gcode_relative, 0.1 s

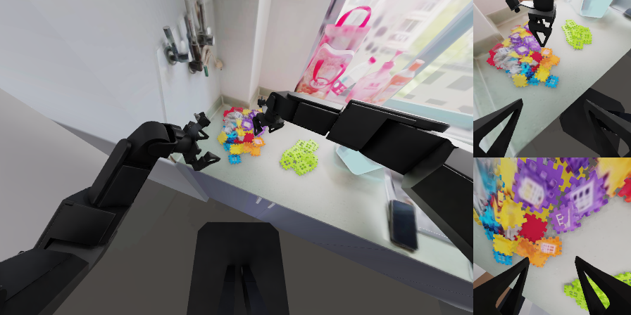R 625 -98 70, 2 16 -99, 35 -92 -14, 74. L 470 108 163, 34 -63 -70, -89 -47 -1, 99. Base. Camera 218 23 531, 51 0 -86, 1 -100 1

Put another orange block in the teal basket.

T1 G91 G1 X-3.2 Y1.7 Z-3.6 A0.0 B0.4 C0.2 S74.7
